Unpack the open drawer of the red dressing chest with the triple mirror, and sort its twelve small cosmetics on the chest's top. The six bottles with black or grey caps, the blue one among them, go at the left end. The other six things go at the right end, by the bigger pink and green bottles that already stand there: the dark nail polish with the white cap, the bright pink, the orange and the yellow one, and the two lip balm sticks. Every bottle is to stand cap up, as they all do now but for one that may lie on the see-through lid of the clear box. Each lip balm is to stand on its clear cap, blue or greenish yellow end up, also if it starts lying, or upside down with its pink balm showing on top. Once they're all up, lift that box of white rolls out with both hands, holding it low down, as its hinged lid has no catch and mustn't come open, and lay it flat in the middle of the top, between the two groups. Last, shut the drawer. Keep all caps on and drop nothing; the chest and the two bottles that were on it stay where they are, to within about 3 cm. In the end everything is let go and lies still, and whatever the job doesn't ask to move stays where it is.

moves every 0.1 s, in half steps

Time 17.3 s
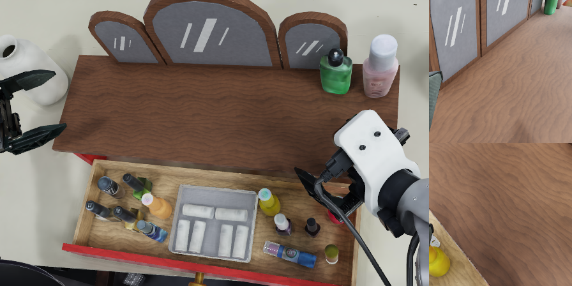C565 R498642303442548565576504565082e524632232 L415632324595509531531496405082e384634266

R502500496500500500488 L499504492498498502500
R503500490498500498488 L500510482499496506500
R508502477498498496463 L500518458497492512484
R509502467497496494468 L499518440497488516484
R507502471497496494482 L501510444499490514492e461508425
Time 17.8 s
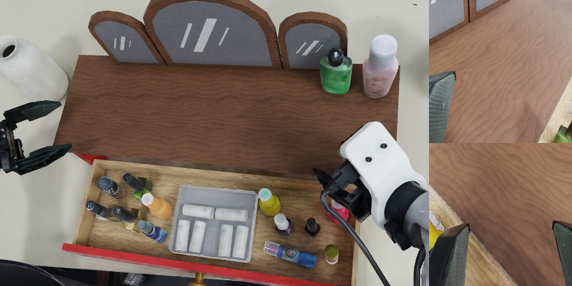C565 R500644300442551564576505565043e524631229 L414639318592518535537493407067e381639257

R508504473499496492490 L503506444499490514484e465498425
R508512473499496492492 L503512440497488516485
R509516471497498490500 L504518433495488516492
R508514475499498492500 L501512442499488516485
R506514477499496494500 L499510448501488516485
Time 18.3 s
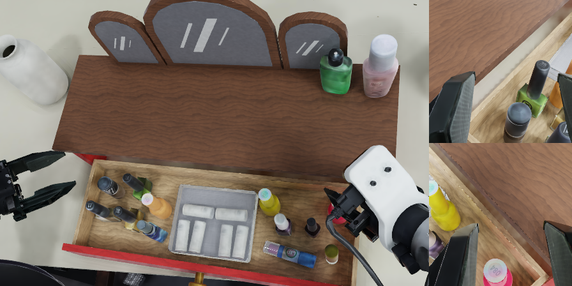C565 R502647294444555562575503566033e524631223 L414645304585532542546495411045e375639239

R506512481499496494500 L498510456501488514492
R505512484 L499506464501490510500
R503510486 L497506472499492508500
R501504492 L497502484501496506500
R501504494500498496500 L495504486498496504493
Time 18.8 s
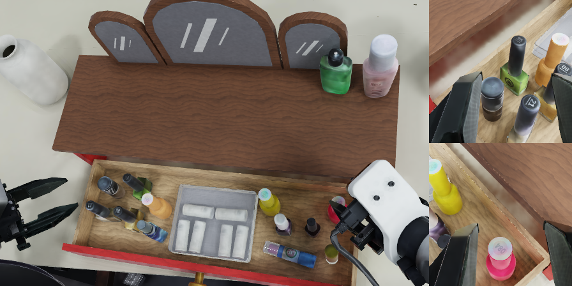C565 R503649291445557561575501567033e524631219 L414647296580539546551498414036e374638229

R501504494 L495506486498494504493
R501506492 L495508484498494504500
R501506492 L495506486498494504500
R501506492 L493508487499494506500
R499506492498500498500 L493510485499494506500
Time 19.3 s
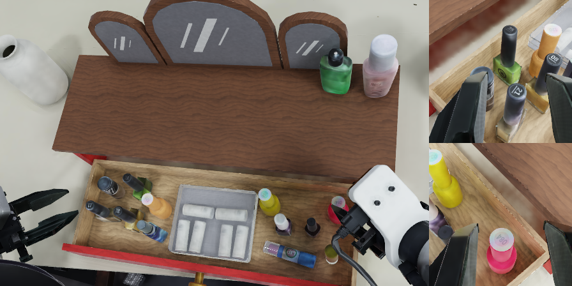C565 R503650290445558560574501567033e524631218 L415649292578542548553498415031e375638226

R499504492 L493508489498496504500
R499502494 L493504495
L494502499
L494504499
L492504499
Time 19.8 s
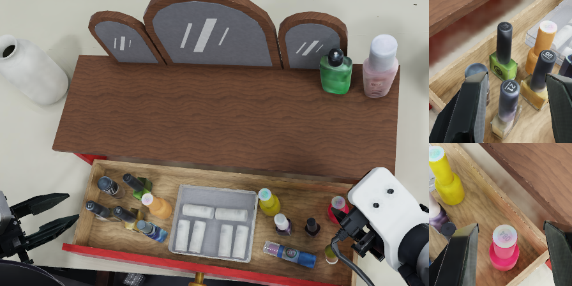C565 R503651289445558560574501567033e523631218 L415649291577542548553498415031e375638225

L492504499
L494502501
L496502500
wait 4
R498510502 L504510504
R496522504 L507518507
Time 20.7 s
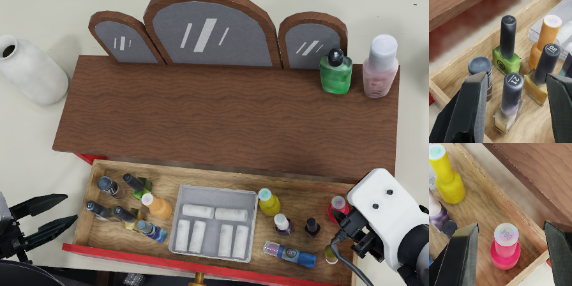C565 R503651289445559560574501567033e523631218 L414650292576543549555498416031e375638224

R491542509 L515534511
R491554513 L521544514
R489556511 L523546514
R491554511 L521542512
R495540507 L517530507
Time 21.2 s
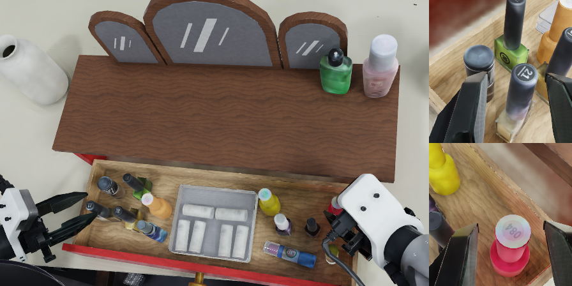C565 R501662290445559560574501567033e521635218 L417659294576543549555498417031e378642226

R497528506 L512520505
R498514502500498500468 L508508501502502502469
R498506502500498500468 L506502501502502500469
R498502500500500500482 L506498499502502500484
R498502500500500500484 L506498499502502500485
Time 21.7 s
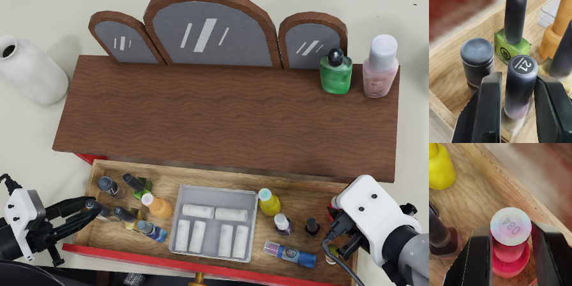C565 R501664291445559560574501567018e520636219 L418661295575544549555498417015e378642226

R498502500500500500484 L506498499502502500485
R496502500500500500484 L506498499502502500485
R496482498 L504476500
R496460496 L504456500
R497420494 L502418500
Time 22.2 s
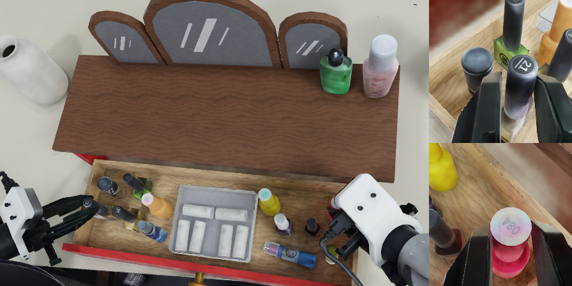C565 R501661291446560559574500567018e521635219 L418657295575545549555500416015e377641228

R497392494 L504392502
R495372492 L504370500
R495362490 L502364498
R495408490 L501410494
R497458490 L499462492496498496490
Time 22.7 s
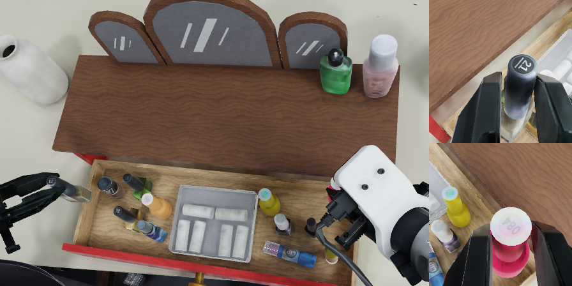C565 R501637290447559560575499567018e527625224 L418633295575544549554501416015e371633236

R497492494 L498494496496498496490
R498494498 L498494500
R500496500 L498496500
R500496500 L498496502
R500496502 L498496502
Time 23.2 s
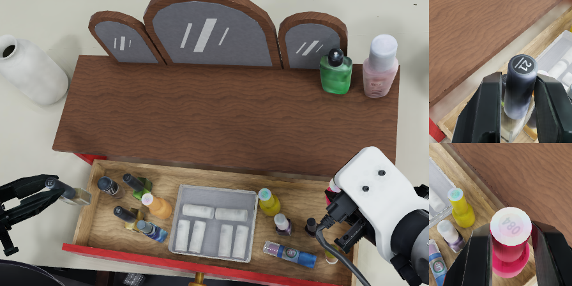C565 R500637289446559560574500567018e527625224 L418633295576544549554499416015e371633236

hold
hold
hold
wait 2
R501500506 L503500510500498500490
R499500512 L504500520500494500490
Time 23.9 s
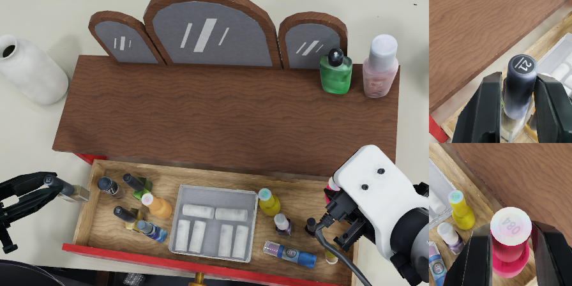C565 R500636290446559560574500567018e527625224 L418632295575543549555500416015e371632237

R499500530500506500490 L512502545498486500490
R500502544498508500490 L518504565496478500490
R499506538496508500490 L517508559496480500490
R501510538494510501490 L515516559492480501490
R500508542496510500490 L516514567494478501490
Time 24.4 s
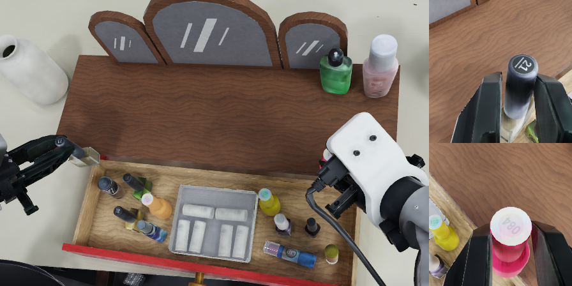C565 R500635299448558563577499564018e527624232 L421631310567543561567501426015e374633249

R500506548496510500490 L521510572496476498490
R502510548496510500490 L521514572494476501490
R502510548496512500490 L521514574494476501490
R502508548496512500490 L519512575496476502490
R500510546496510498490 L517512577496474502490
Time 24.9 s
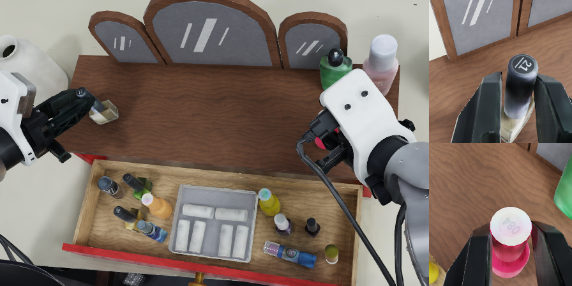C565 R499635309451558566581501559018e526623241 L426631324557543570578498437015e381634263

R502514546498510498490 L513510581498472504490e541490549
R504516542498510498490 L515508573498474504490e536488543
R503518532498508498490 L512512561500480504490
R502518524 L516514549502486502490
R501518514 L509516535504490502490
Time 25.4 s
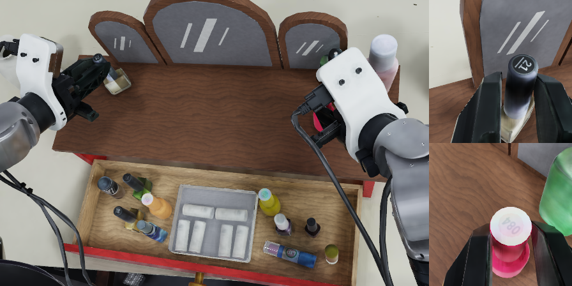C565 R499638316455560566584502554018e524624247 L428635339544546577588498452015e389633271

R501512508 L508512523506494501490
R500504504504500498516 L505502512506498501516
R500504502502500500516 L507502505502500502516
R498504502502500500512 L506502501500500502512
R496498502 L506496501
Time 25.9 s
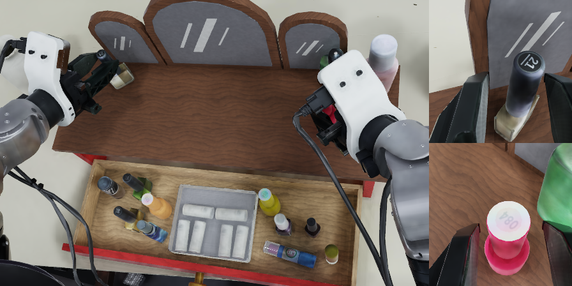C565 R500640317455559567584502554032e524625247 L429637342541546579589498455030e390634271

R498498504 L506494499
R498496502 L506492499
R498496502 L506492501
R503484494 L499482492
R509472485 L494472482
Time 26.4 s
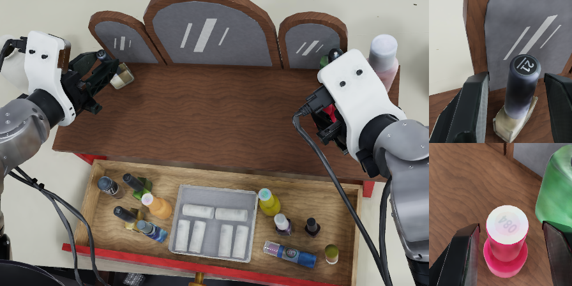C565 R500639317456559568584500554032e524624247 L429636341540545580589500455030e390633272

R516454472 L485456465
R517444464 L482444455
R510462473 L487460467
R501484484 L496482482
R497498494 L499498494
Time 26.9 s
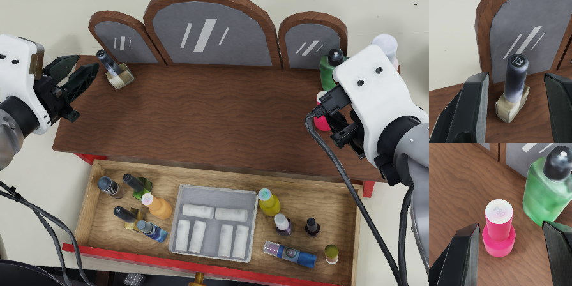C565 R503631313457558569585500553032e526620244 L426628336540545580589500455030e389632272

R500500496
hold
hold
hold
hold
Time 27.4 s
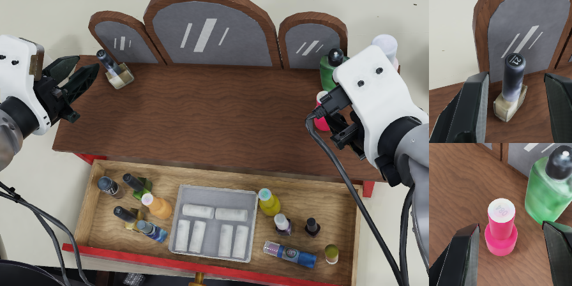C565 R503630312456558568584500554032e526620244 L426628336541545580589499455030e389632272

hold
hold
R499506490500498500500 L499504492500504500500
R498510482500494500500 L501510484500510500500
R496518458504484504500 L501524464500522500500
R493522440511474505500 L503532447502532498500
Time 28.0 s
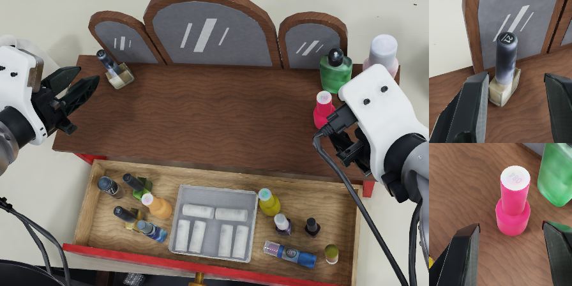C565 R503636306451560564581504558032e527622239 L426632331547546575585499447030e385632268

R495514448512476505500 L504528453504530500500e453502446
R494502454518476502500 L508522455506530497500
R493508450516476505500 L508522453504532498500
R496520438514474505500 L505532445502534500500
R496518438514472505500 L501528446506534499500
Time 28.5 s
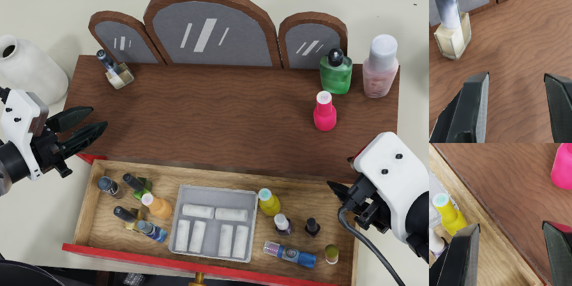C565 R502641294438553558571505570032e527626225 L427639320563546562571497430030e377633256

R496522436514472503500 L501528444506534499500
R496524438512474503500 L499524448506532499500
R500516460510482501500 L499512468506522499500
R501514466508486499500 L498512474506520499500
R501516466506486501500 L496516474504518500500
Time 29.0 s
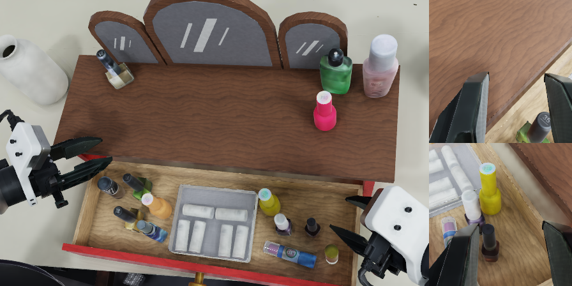C565 R501646282426546549557502582032e523630216 L428644308577543546552498415030e373633247

R501520462504488502500 L491522473502516502500
R501516470504488502500 L494520476502512502500
R502514474502492500500e498488482 L494516482502510502500
R500512478502494502500e503484484 L495514484500508502500
R496510482500494504500 L493514489500506502500
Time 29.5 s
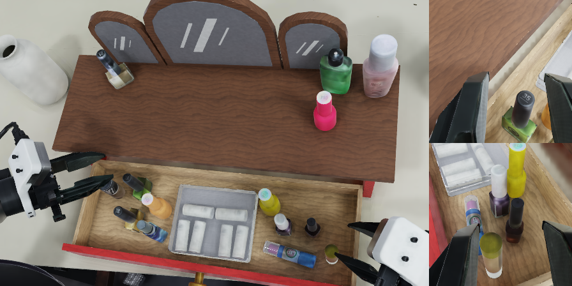C565 R502649276423546544550501587032e522630212 L428647304581543539544499410030e372633244

R497504488502494504500 L493514489498506502500
R499508484500494502500 L493514489498506502500
R498508482500494502500 L495516486498506500500
R499508484e503484488 L493514491
R499508490e503484490 L493510495
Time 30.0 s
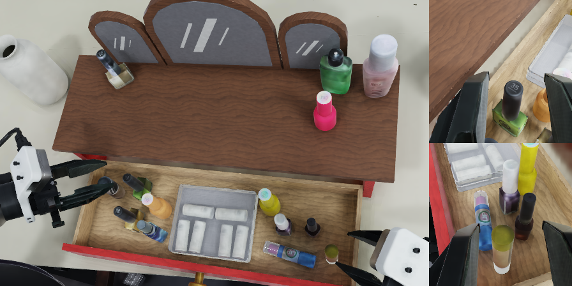C565 R502650273421545541546500589032e522629211 L427648301583543535540499408030e372633243

R497502494 L494508497
L494508499
L496506500
L496506500
L496506500
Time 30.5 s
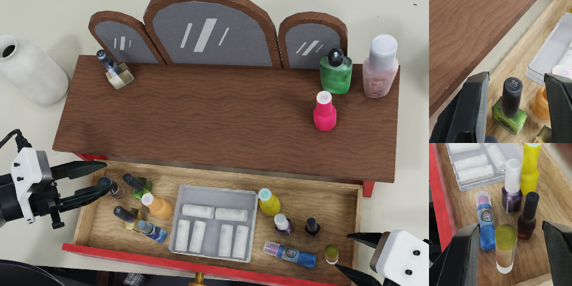C565 R502650273421544541546500589032e522628210 L427649301583543535540499408030e372634242

L496504500
hold
hold
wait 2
R494512503500500500494 L506510503500500500495
R488524505500500500494 L511522505500500500495
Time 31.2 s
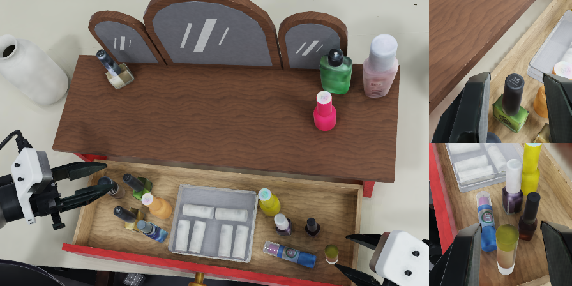C565 R501651273420544542547501588030e522628210 L427650301583543536540498408028e372634242

R483542510500498500495 L519540508500502502495
R479556512 L523552512
R481558512 L523552510
R485552507e497512510 L521546506
R492534503498500496475e501502506 L512526503500500502476
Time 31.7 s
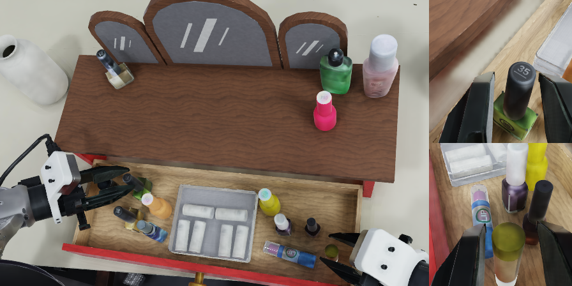C565 R496661276420542542546501589021e520634212 L431660303583544535539498408019e376639244

R498518498498500496475 L508510503502500500476
R500508500500500496485 L504502502500500500485
R502508500498500496485 L504502500500500500485
R502506500498500498485 L502502500500502502485
R502486498 L502482498
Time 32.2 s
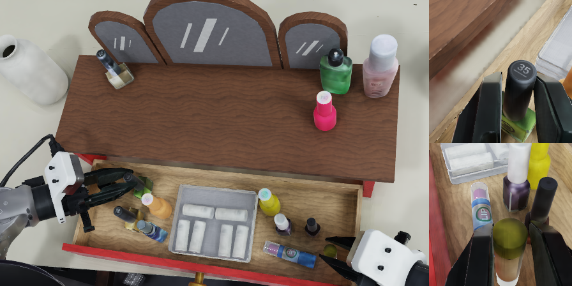C565 R496661276420542542546500589016e520633213 L432660303583543535540499408015e376640244

R502466498 L502460496
R500424500 L501422492
R498390504 L505388489
R496368504 L505368488
R496358504 L505358484
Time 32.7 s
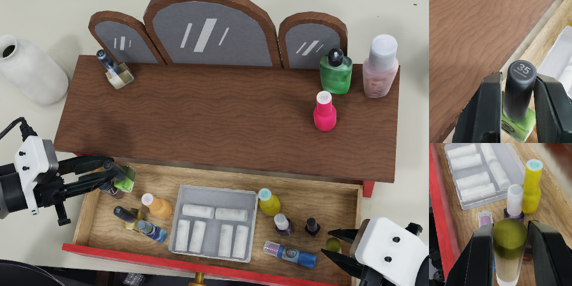C565 R497644276421545541547502588016e524623211 L431641303582545536539501408015e372632247

R496400504 L503406486
R498450502 L503458490495500494490
R500484500 L502492496
R500492500 L500494500
R500494500 L500494500
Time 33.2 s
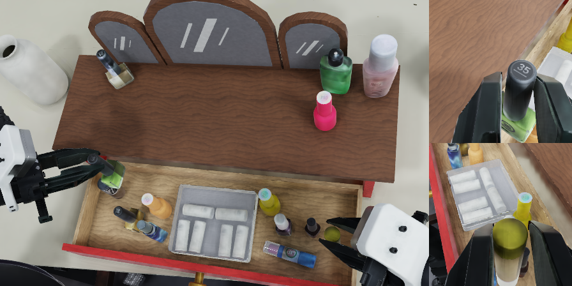C565 R497635276421544542547500588016e526619211 L431634301583544535540499408015e371627250

R500496500 L500494500
L500494500
hold
hold
hold
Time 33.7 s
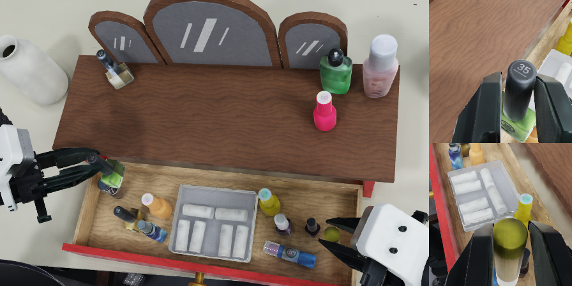C565 R497634276420543542547500588016e526619211 L432633301583543535539499408015e371627250

hold
R503498510 L497500508500496502490
R506498520500502500490 L492500519500492502490
R512500543498506500490 L482500546500478500490
R518504561498510500490 L472502565498468500490
R519506558498510500490 L473502561498470500490
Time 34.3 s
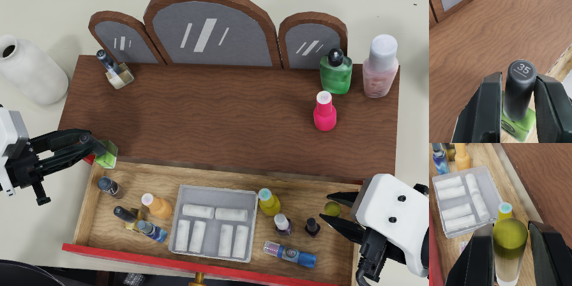C565 R498633284421544543547498588016e528617219 L428632310578543546551499414015e372627253

R519508556496512502490 L473504561498470502490
R520508562496512502490 L472504565498468502490
R522506570496512502490 L469504573498464502490
R524510570494512501490 L467506575498464502490
R526516568494512501490 L471508577498464502490
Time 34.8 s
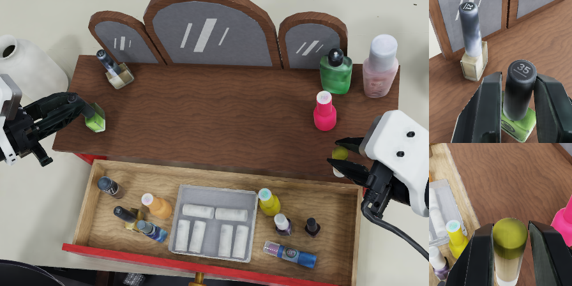C565 R501631299423541549553498585016e529615231 L423631325565543563570498429015e376628259

R526518568492514499490 L473508579498462502490
R528526568492514497490 L481512582498462504490
R528530568492512497490 L486516584498460504490
R525528554492510497490 L488516567499468506490
R519530536494508497490 L488518547501478506490
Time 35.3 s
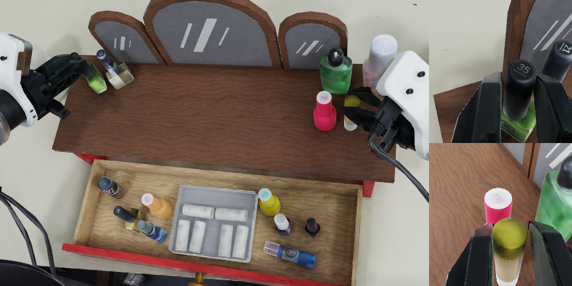C565 R506633314428542555560500580016e526618244 L420634341547544577586497450015e383629268

R512532523494504497490 L491518533501484506490
R505524514 L498514520504490504490
R503516508 L501508512504496504490
R500510502500500496517 L500506504502498504516
R500508502500500498517 L500506502500500504516
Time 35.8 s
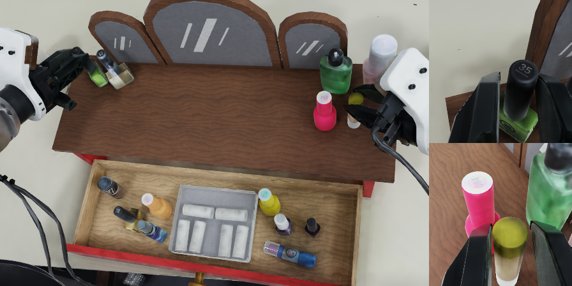C565 R507637315428543554561501579024e525620247 L419636344542544580589497455023e385630269

R498508502500500498513 L500506500500500504512
R496502502
R498500502
R496498502
R496498502 L504496502
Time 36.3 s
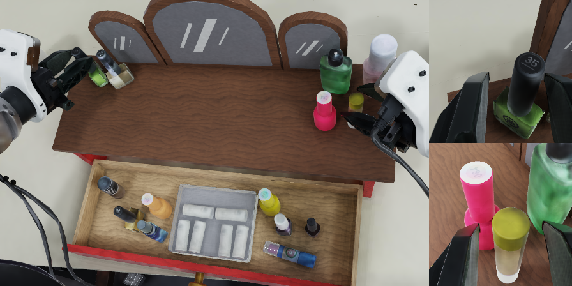C565 R507638315428544554561501579031e525620246 L419637344541545579589498455030e385630269

R506486495 L499484492
R515474489 L492472483
R528458479 L485456467
R536444473 L482446455
R526458480 L489464467
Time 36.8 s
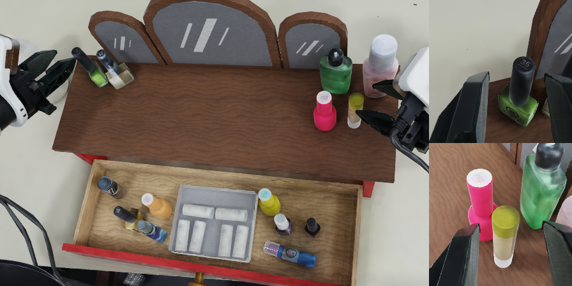C565 R512631312429545555561499579031e526616245 L416629340540544580589501455030e382628268

R513480489 L498486480
R504494498 L501500494
R504496498
R504496498
hold
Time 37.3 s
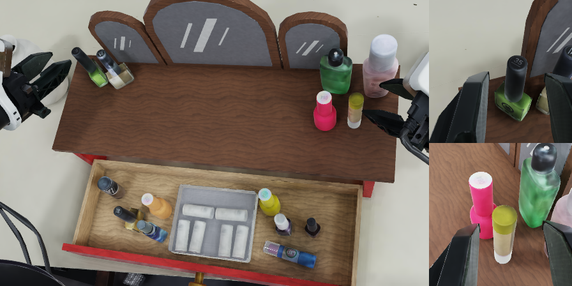C565 R513630312429544555561500579031e527615244 L416628338541544580589500455030e382628268

hold
hold
hold
hold
R493500495498498498500 L499504490500504500500
R487500489 L500508482500508500500
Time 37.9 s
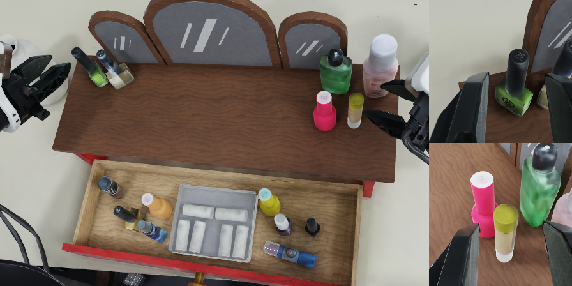C565 R513630311429544555561501579031e527615244 L415629338541545580589499455030e381628267

R468506475495490492500 L510516457500518500500
R455508464495486488500 L518518438504528498500
R457504470497486488500 L517514444504526498500
R455512470499486490500 L521508444506526497500
R453522468497486488500 L520510438506530497500
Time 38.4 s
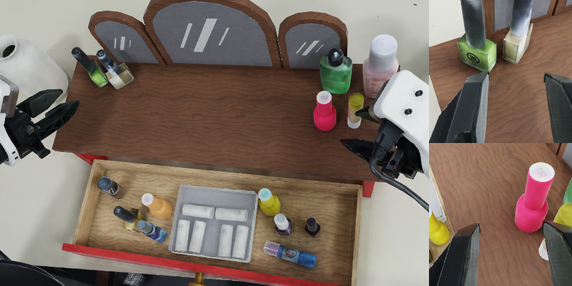C565 R505633303428553545554501584031e528613238 L417636325554547570580498440030e376631257

R455526466497486488500 L518516432506530499500
R453526466497484488500 L518512434508530499500
R455532466497484488500 L516514434508530499500
R457532468497484488500 L512516437508528499500
R457532468497484486500 L512516437508528501500
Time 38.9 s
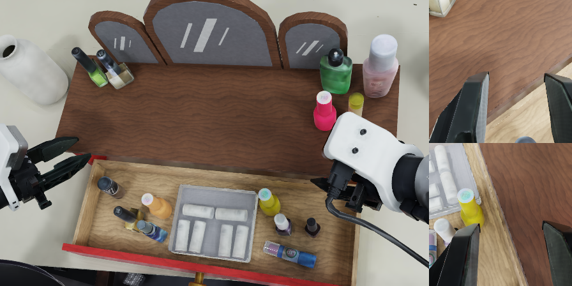C565 R496640296428561534544500590031e529612234 L421642309569545556565496424030e372633244

R457534466497484486500 L514516434508530501500
R461538465495486486500 L514520434506530499500
R476528478497492490500 L508510461506518499500
R480524484499494490500 L507508467506516501500
R482524484497494490500 L507510467504516502500
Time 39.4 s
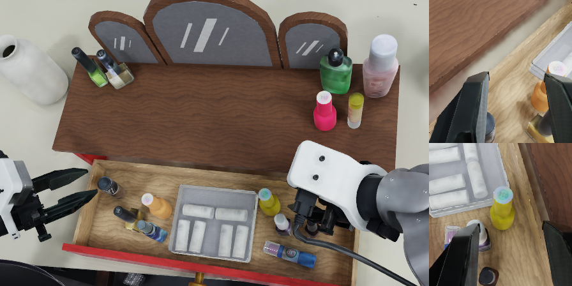C565 R488645290430566527536500593031e529612233 L423646298578544545551498414030e371633235

R482524482497492490500 L507516463502514500500
R487522485497494492500 L505512469504512500500
R489518487499496494500 L504510476502510500500
R491516491499496494500 L504508480502510502500
R491512493500496496500 L505508484502508502500
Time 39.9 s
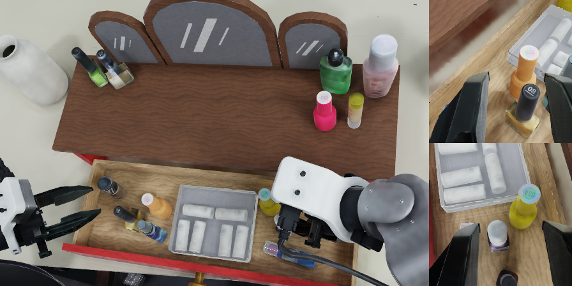C565 R485649287432570522532501595031e529612233 L424648292581543539544499410030e372633231

R493512495500496496500 L502508482500506500500
R491514493500498496500 L504510482500506500500
R491514493500498496500 L504510480500508500500
R491510495 L503508486500506500500
R496508498 L503508488
